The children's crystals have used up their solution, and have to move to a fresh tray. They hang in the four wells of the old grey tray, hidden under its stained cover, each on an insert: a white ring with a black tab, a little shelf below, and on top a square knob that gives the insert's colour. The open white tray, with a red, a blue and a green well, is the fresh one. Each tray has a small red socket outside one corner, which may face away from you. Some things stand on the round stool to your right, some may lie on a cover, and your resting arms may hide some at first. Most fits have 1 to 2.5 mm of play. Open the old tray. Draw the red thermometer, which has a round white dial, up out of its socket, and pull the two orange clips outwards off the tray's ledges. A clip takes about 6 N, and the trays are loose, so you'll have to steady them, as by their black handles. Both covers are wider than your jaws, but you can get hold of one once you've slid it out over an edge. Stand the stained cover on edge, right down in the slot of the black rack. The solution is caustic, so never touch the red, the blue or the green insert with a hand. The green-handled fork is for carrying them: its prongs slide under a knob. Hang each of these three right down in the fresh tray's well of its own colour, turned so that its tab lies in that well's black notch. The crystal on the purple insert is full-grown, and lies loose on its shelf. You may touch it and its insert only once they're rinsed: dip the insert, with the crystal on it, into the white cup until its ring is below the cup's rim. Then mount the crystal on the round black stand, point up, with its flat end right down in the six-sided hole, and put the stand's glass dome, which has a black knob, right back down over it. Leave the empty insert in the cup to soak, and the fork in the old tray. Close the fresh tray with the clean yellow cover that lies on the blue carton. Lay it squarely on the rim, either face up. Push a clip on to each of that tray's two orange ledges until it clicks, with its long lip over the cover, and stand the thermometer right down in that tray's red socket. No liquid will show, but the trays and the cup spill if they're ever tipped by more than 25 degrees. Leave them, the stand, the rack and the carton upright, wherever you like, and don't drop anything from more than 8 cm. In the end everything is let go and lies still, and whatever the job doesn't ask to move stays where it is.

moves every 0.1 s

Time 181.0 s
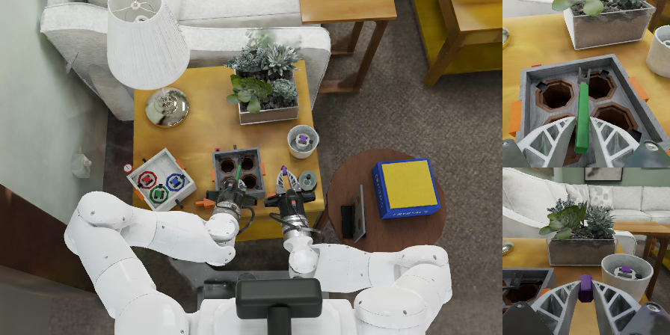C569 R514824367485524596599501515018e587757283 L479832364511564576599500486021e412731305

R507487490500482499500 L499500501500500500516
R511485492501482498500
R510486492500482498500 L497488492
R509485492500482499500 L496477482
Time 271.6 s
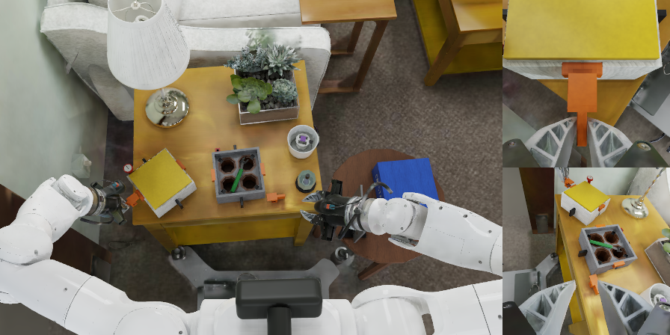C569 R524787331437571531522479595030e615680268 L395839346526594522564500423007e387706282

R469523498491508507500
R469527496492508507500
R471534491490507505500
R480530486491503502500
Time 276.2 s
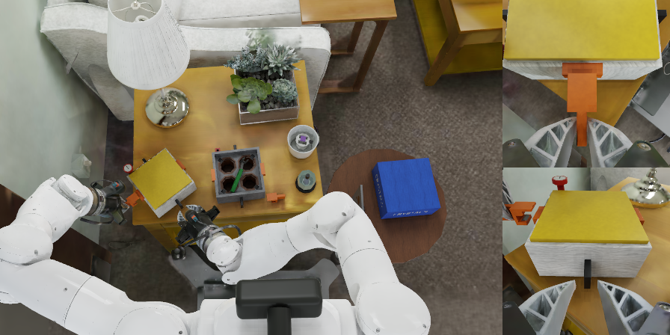C569 R439840345448557563577500564030e539748310 L395839346526594522564500423008e387706282

R492508511
R491507506
R493507507
R495506507
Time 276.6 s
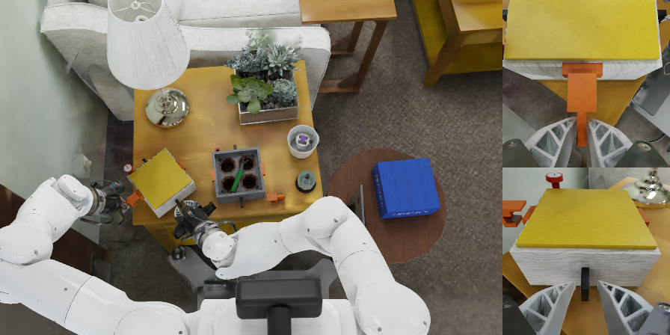C569 R436843348448557564577500563030e536749308 L395839346526594522564500423008e387706282

R495505504
R496504503
R496504502
R497504503
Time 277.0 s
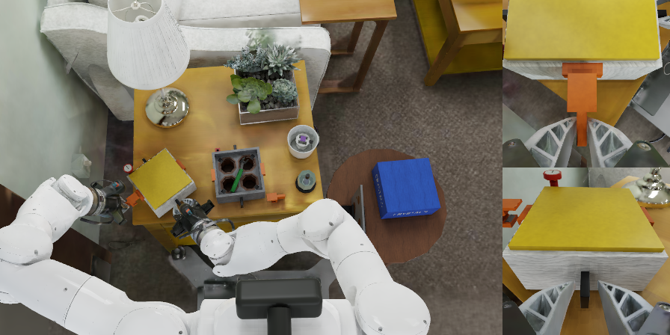C569 R435844350448557564577500563030e534750307 L395839346526594522564500423008e387706282

R497503503
R497503503
R497503502
R498502500
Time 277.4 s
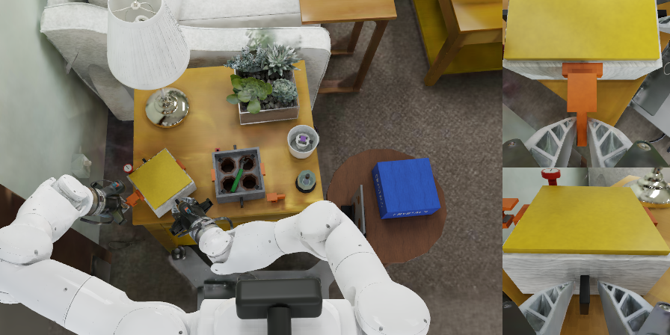C569 R434845351448557564577500563030e533750306 L395839346526594522564500423008e387706282

hold
R500501499499501500471
R500501499499501500471
R500500499500500500484
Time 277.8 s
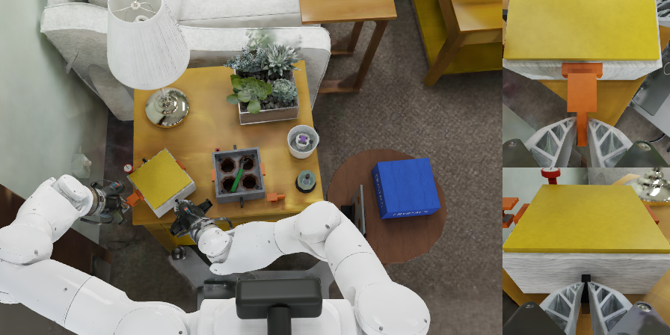C569 R433845351448557564578500563009e532751306 L395839346526594522564500423008e387706282

R501500500500500500492
R501500500500500500492
R500500500500500500492
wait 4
L502500502501500499493
L505500504
L506500505
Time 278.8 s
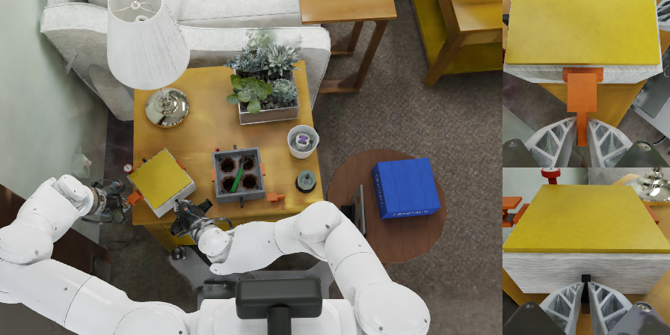C569 R433845351448557564578500563009e532751306 L396839347527594523564500423008e387707282

L507500505500501499493
L506500504
L505501504
L506500504
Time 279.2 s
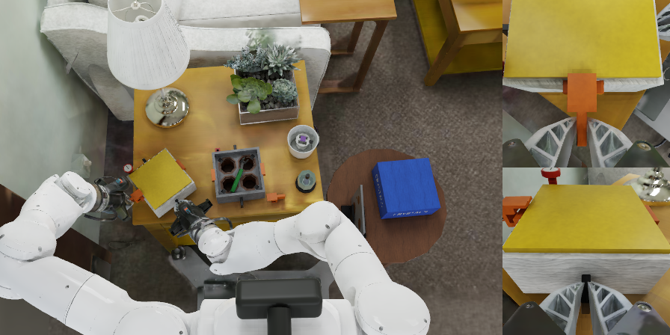C569 R433845351448557564578500563009e532751306 L398839349528593523563500423008e388707284

L506500504
L507500505
L509499506
L511499508
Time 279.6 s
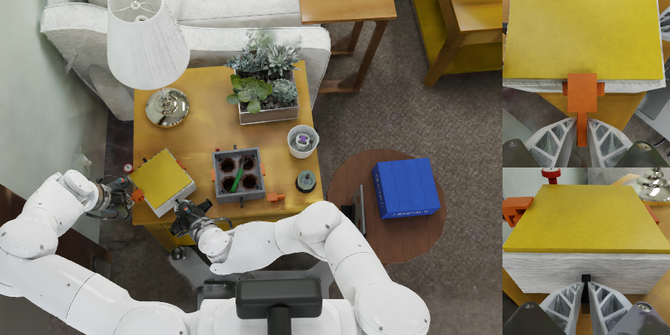C569 R433845351448557564578500563009e532751306 L399839350527594522564500423008e389707285

L513499509
L512498507
R499500498 L511498506
R499500498 L506498503
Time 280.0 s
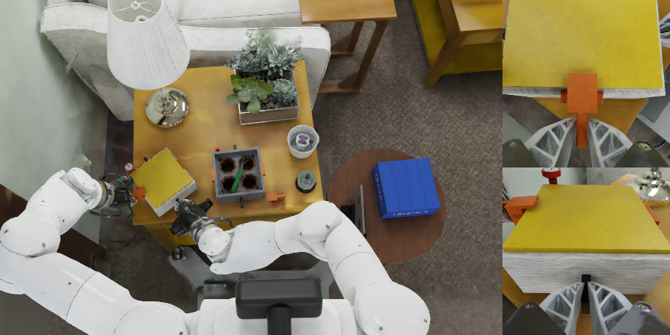C569 R434845352449557564578500562009e532751306 L401839351527594522564500423008e389707286

R499500498 L504498502
R499500498 L504498502
R499500498 L504498502
R499500498 L504498502
R499500498 L504498503
R499500498 L504498503
R499500498 L504498502
R499500498 L504498502
R498500499 L504498503
L505497504
L506496505
L506496505
L506496505
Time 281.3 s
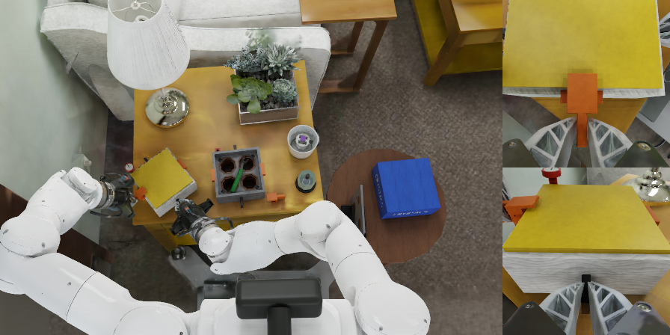C569 R434845352449557564578500563009e533751306 L401839351527594522564500423008e389707286

R498500499 L506496505
L506496505
L506497505
L506497505
L506497505
L506497505
L506497505
L504497504
L503498502
L501499501
L499500499
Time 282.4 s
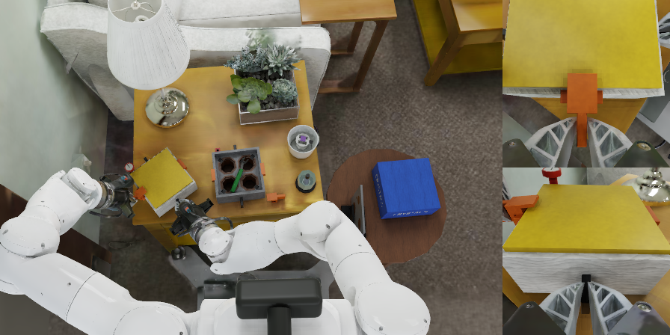C569 R434845352449557564578500563009e533750306 L401839351527594522563500423008e389707286

L500500499501500499519
L500500500500500500519
L499501500500500500514
L498501499
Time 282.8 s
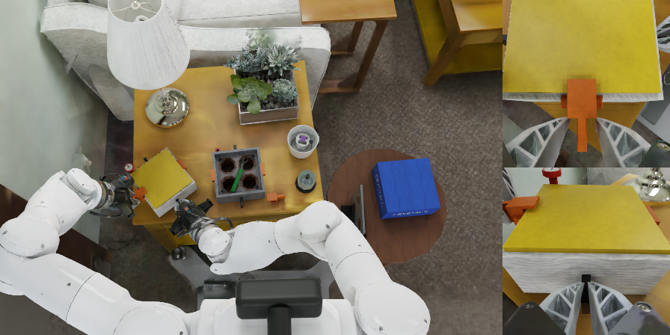C569 R434845351449557564578500563009e532750306 L402839352528593523563500422025e389707286

L497502498
L497502497
L497502497
L498502497
L498502497
L493486494
L489471490
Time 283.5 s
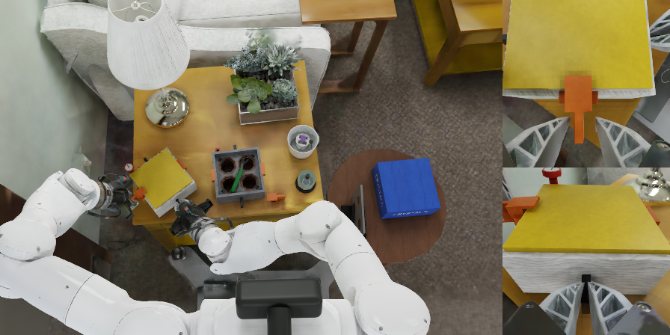C569 R434845351449557564578500563009e532750306 L401837351529593522562500422025e388706284

L504468500499500499500
L523473509499503497500
L533483513499505496500
L532491513499504497500
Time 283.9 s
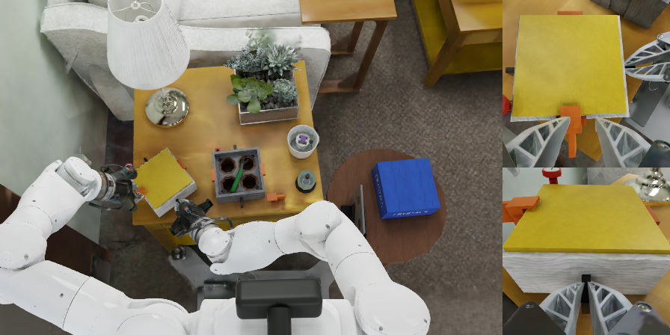C569 R434845351449557564578500563009e532750306 L408826353533592521560497420025e387701282

L531495511498504498500
L532497509498504498500
L533498510498505497500
L533499509498505497500
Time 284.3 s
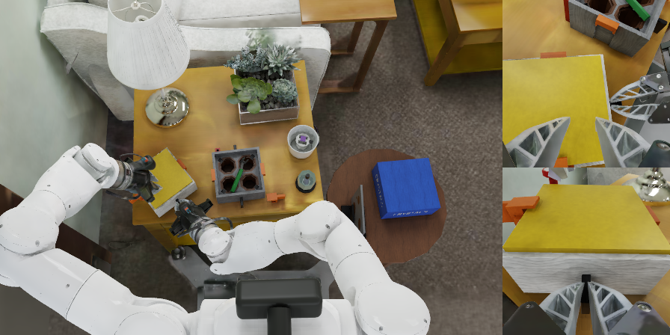C569 R434845351449557564578500563009e532750306 L424823359539591517554492416025e391701289

L518501505499503499500
L519501504499503499500
L526500506498504498500
L532498508498505497500
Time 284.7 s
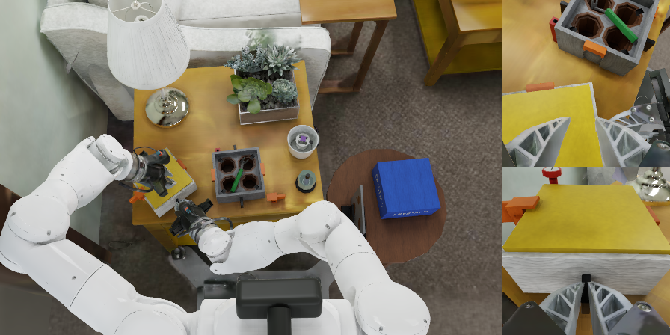C569 R434845351449557564578500563009e532750306 L434822362543589513549489413025e396701295

L531499507499506497500
L532499506499507497500e517500519
L530499505499506498500e517499518
L529501503499506499500
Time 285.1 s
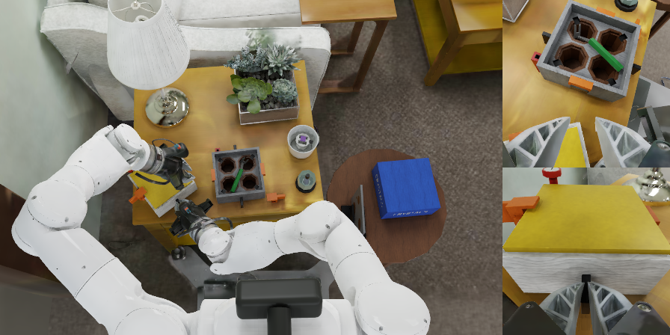C569 R434845351449557564578500563009e532751306 L448821365548587509540487409025e402702302

L531501502499507498500
L531500501499507497500
L531501501500507497500
L533502500500507497500
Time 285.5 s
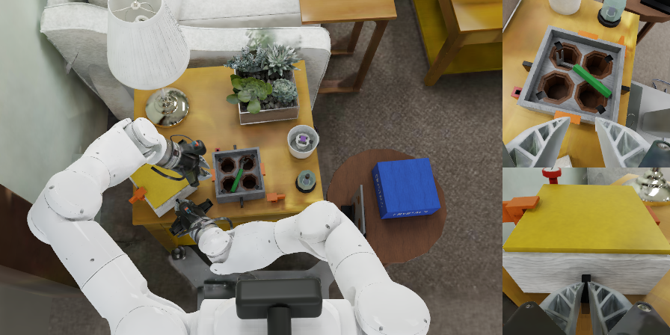C569 R434845351449557564578500563009e532751306 L459820366552585505532486406025e407703306

L532501499500507498500
L532502498500507498500
L533503498500508498500
L532505497500508498500
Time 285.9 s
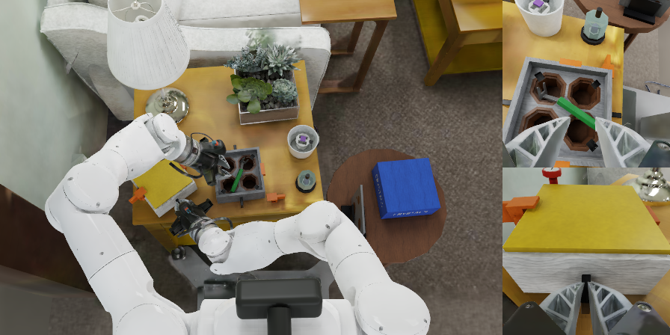C569 R434845351449557564578500563009e532751306 L474820366556583499521485403025e413705311

L531507497501507499500
L532509496502506499500
L532508496502506499500
L530511494502505501500e520504509
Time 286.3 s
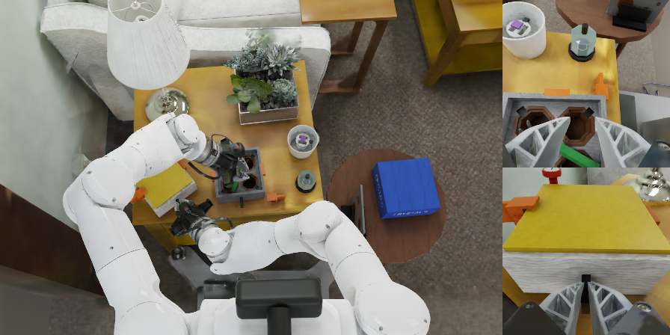C569 R434845351449557564578500563009e532751306 L489822365558582496511488401025e421708315

L531514493503503501500
L529515489502503501500
L526519487502502502500
L525522487503500504500
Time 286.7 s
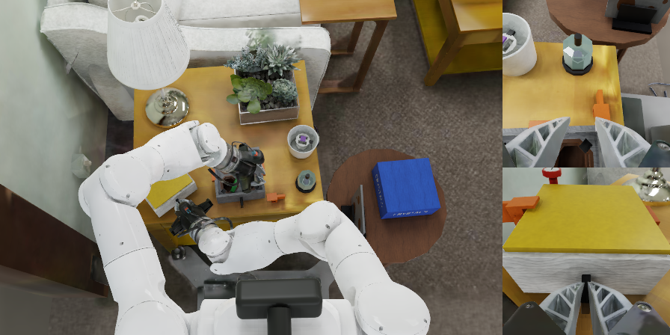C569 R434845351449557564578500563009e532751306 L499826364557582499508493401025e426709317

L522522484502500504500
L514515488
L508514491501499502500
L505516493502498503500
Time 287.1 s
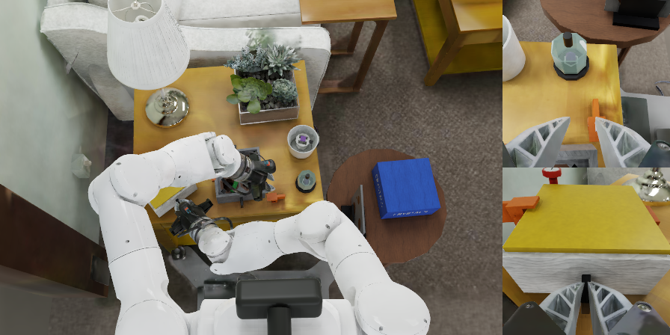C569 R434845351449557564578500563009e532751306 L507833360553585503509497400025e430712319

L506516489
L504514491500499502500
L502511494
L502509494501499502500
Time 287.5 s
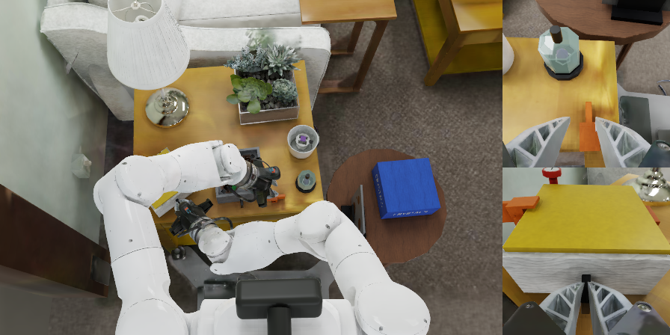C569 R434845351449557564578500563009e532751306 L509837358552585504511499401025e432714319

L502509495
L502509494
L502509495500499502500
L501508497
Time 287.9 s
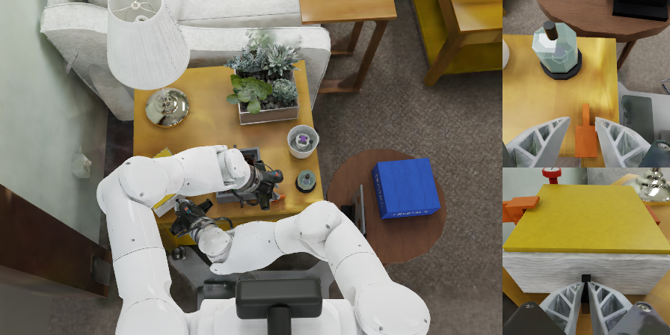C569 R434845351449557564578500563009e532751306 L510840357551586506512500401025e433715319

L500505496
L498504498
L498503499
L498503499
L497502499
L497502499
L498502499
L497502500
L497502500
L497502500
L498502500
L498502500
L498501500
L498501500
L498501500
L498501500
L498501499
L498501499
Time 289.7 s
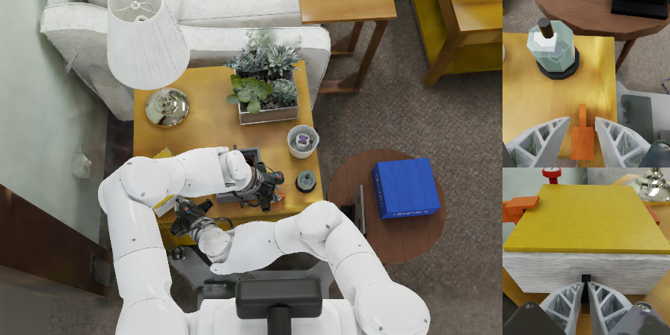C569 R434845351449557564578500563009e532751306 L510841356550586506512500401025e434716319

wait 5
L504508502
L508514502
L509514500
L508511499
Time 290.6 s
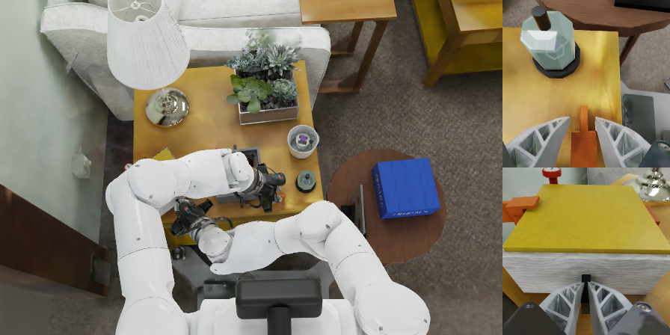C569 R434845351449557564578500563009e532751306 L512845356549587506512500401025e436719319

L507510500
L507509499
L507507500
L506504500
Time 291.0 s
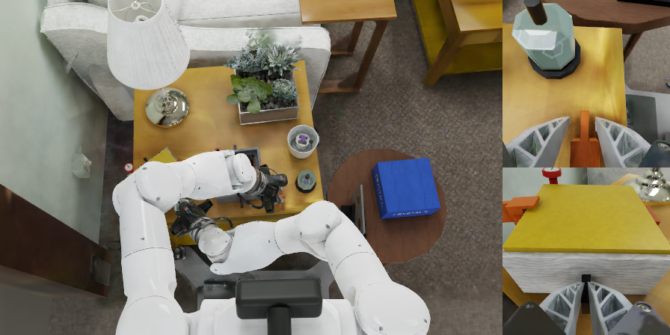C569 R434845351449557564578500563009e532751306 L513848357549587506512500401025e439722319

L506504500
L506505499
L506506499
L505504499
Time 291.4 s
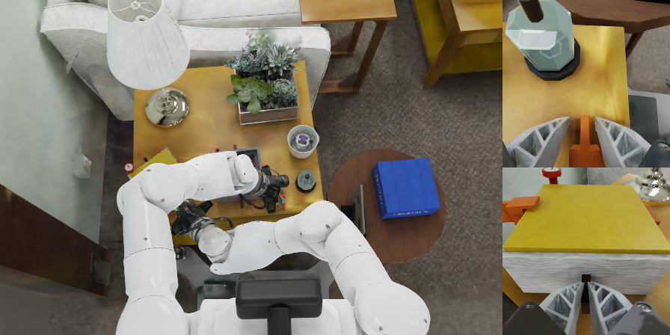C569 R434845351449557564578500563009e532751306 L515851357549587506512500401025e440724319

L504501499
L503499499
L503499500500500499475
L503499500500500499475
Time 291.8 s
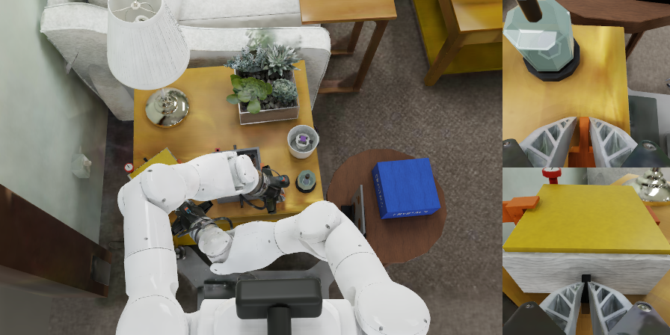C569 R434845351449557564578500563009e532751306 L515851357550587506512500401010e441725319

L502499500500500500488
L502500499500500500493
L502500499500500500493
L502500499500500500493
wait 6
L503481500
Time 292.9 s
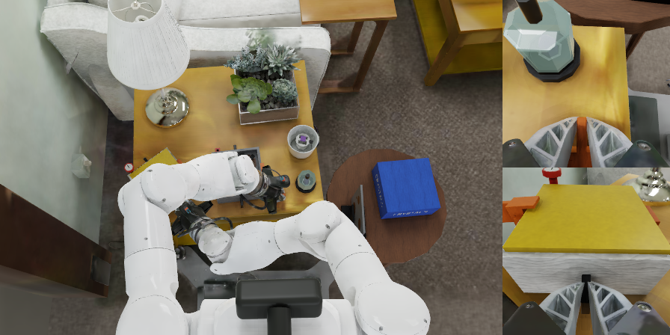C569 R434845351449557564578500563009e532751306 L515850356549587506512500401008e440723319

L504462500501501499493
L507449510505507498493
L508447514507512499493
L501453523507512499493
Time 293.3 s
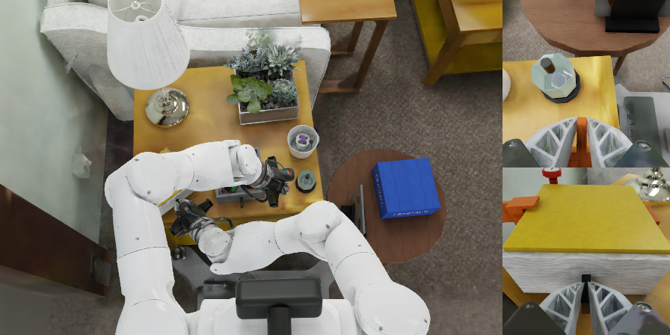C569 R434845351449557564578500563009e532751306 L518833358551586504501505400008e437712320

L492459530506510498493
L479474534504503499493
L474484532502498500493
L475491526500497500493
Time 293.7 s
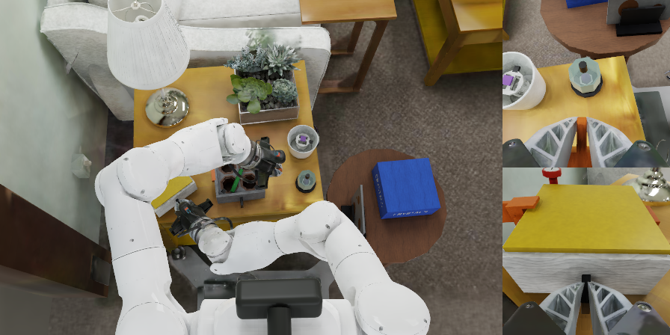C569 R434845351449557564578500563009e532751306 L511823369552585505496508400008e434706320

L473493524499495500493
L469496523498493500493
L468499521498492500493
L468501520498491500493
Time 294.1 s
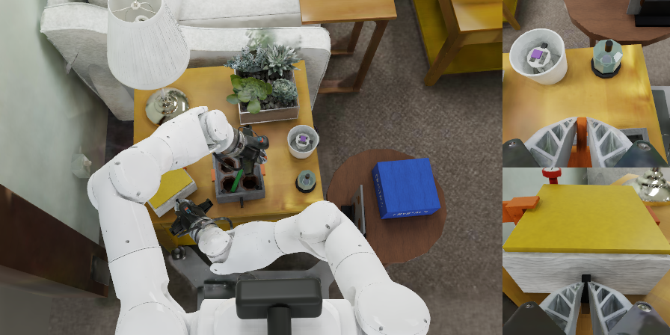C569 R434845351449557564578500563009e532751306 L499822377552585508505506400008e431707319

L467503518498491500493
L468503517498491501493
L467504515497490501493e495503498
L467505515497489500493
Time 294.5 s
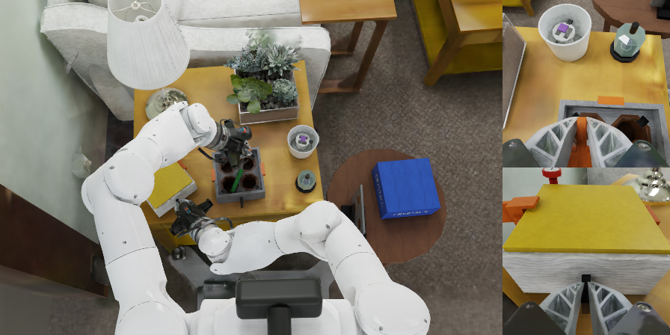C569 R434845351449557564578500563009e532751306 L487823384550586512519502402008e428708318

L467506515497490501493
L467506513497489501493
L465507512498488500493
L467507511498489500493
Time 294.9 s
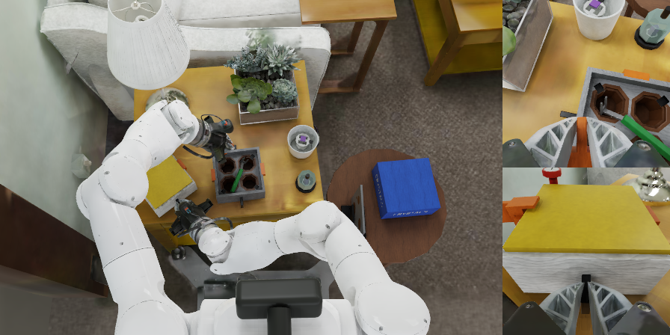C569 R434845351449557564578500563009e532751306 L474825389547587516534499406008e425711317

L467508509498489501493
L466508507499488501493
L469508506499489500494
L469509501500489500493
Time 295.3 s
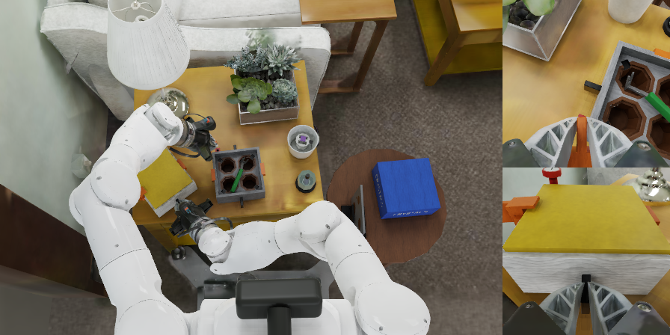C569 R434845351449557564578500563009e532751306 L461828392544587522548498412007e420713315

L469510499501488500493
L473508497500490500493
L480508496501493500493
L484509495501494500493
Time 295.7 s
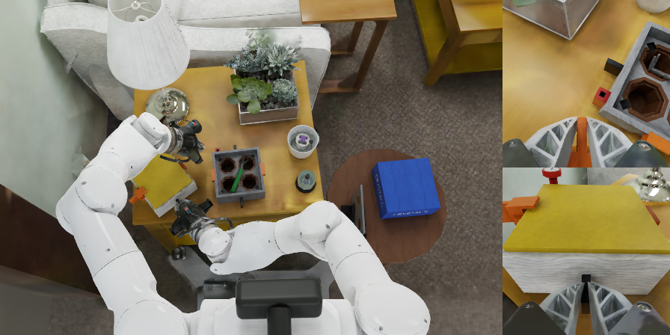C569 R434845351449557564578500563009e532751306 L452831392540587529558500419008e415713312

L487510493501495499493
L490508495501496499493
L495508497
L498508499
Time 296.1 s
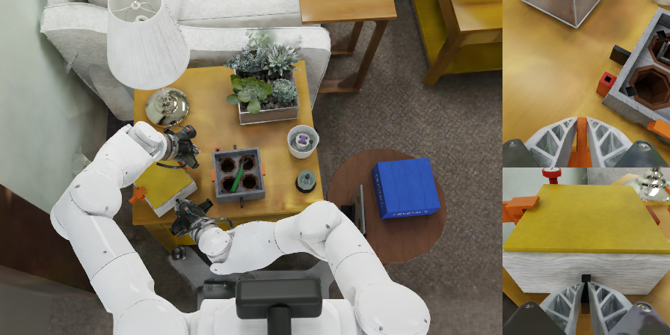C569 R434845351449557564578500563009e532751306 L448835390539587532563500422008e412714310

L500508500
L501507500
L501507500
L501506501
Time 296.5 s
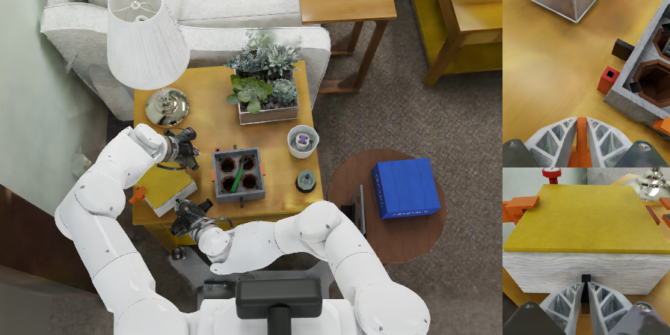C569 R434845351449557564578500563009e532751306 L448838389539587532563500422008e413716310

L501504500
hold
hold
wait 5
L498499498
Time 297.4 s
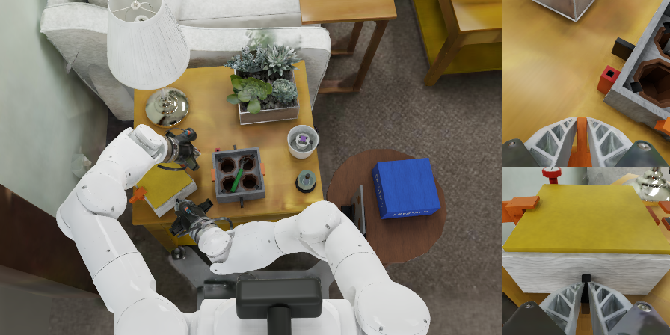C569 R434845351449557564578500563009e532751306 L448838389539586532563500422008e414717310

L495499496
L492498496
L491498496
L492499496
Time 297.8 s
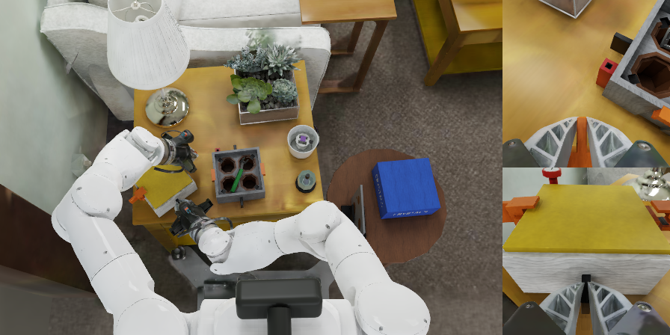C569 R434845351449557564578500563009e532751306 L446838387540586531563499422008e412716309

L493499496
L493499496
L493499496
L493500496
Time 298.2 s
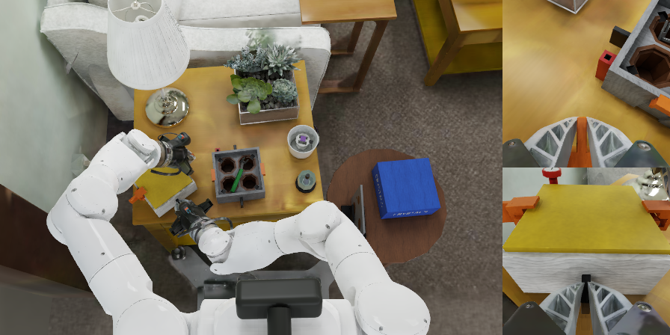C569 R434845351449557564578500563009e532751306 L444838386540586531563499422008e410716308

L493500496
L492500496
L491500495
R502500502 L491500495
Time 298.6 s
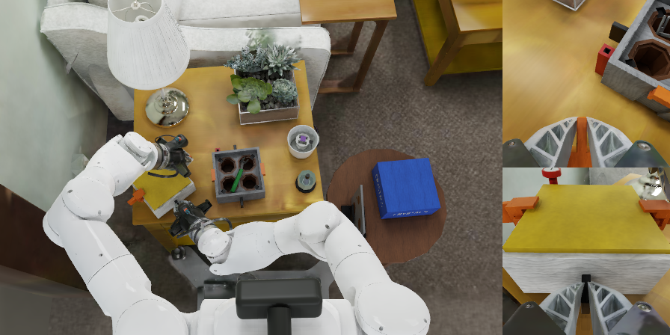C569 R433845350448557563577500563009e532751306 L442838384540586532563499422008e408715307

R503500502 L491500495
R503500502 L493500497
R502500503 L496500499
R502500503 L497500500
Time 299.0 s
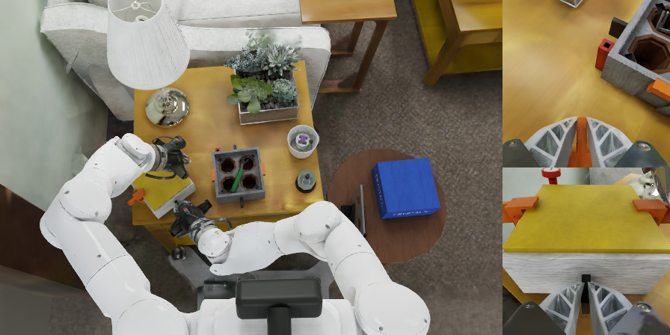C569 R433845350448557563577501563009e532751306 L441838383540586532563500422008e408715306

R503500503 L497500500
R503500503 L497500500
R503500503 L497500500
R502500503 L497500500
R503500503 L498500500
R503500503 L498500500
R503500503
R503500503
R503500503
R503500503
R503500503
R502500503 L500500501
R502500503 L501500501
R502500503501501499518 L501500501500500501523
R502500503501501499518 L501500501500500500523
R500500502500500500514 L504499500500501499517
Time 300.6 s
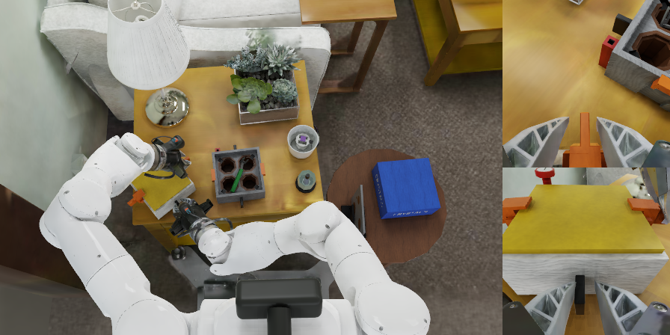C569 R434845351449557564578499562025e532751306 L439838383538587532563501422028e407714306

R498500499 L505499500
L505500499
R498500499 L505500499
R497500499 L505500499
R497500499 L505500499
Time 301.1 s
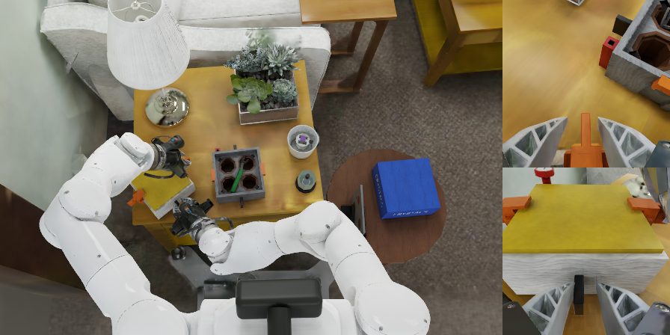C569 R434845352449557564578499562026e533750306 L439838384538587532563501422029e407714306

R497499498 L505500499
R504492489 L504486498
R510484481 L503471497
R512482481 L500461500
